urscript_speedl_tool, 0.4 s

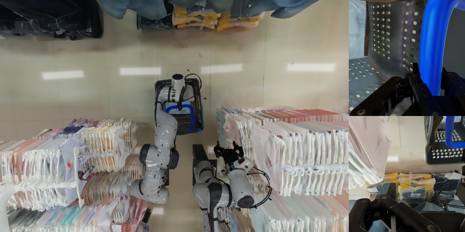R 258 907 -275, -2 88 47, -100 -2 -1, 87. L -8 1290 -113, 3 77 -64, 14 -64 -76, 28. Camera 1901, -4 99 -14, 100 4 0

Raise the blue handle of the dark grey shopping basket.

speedl(in_tool([0.000, 0.000, 0.000, 0.00, 0.00, 0.00]), a=5) # right
rq_move(0) # right
speedl(in_tool([-0.001, 0.118, -0.084, -0.40, -0.04, 0.03]), a=5) # left
rq_move(255) # left
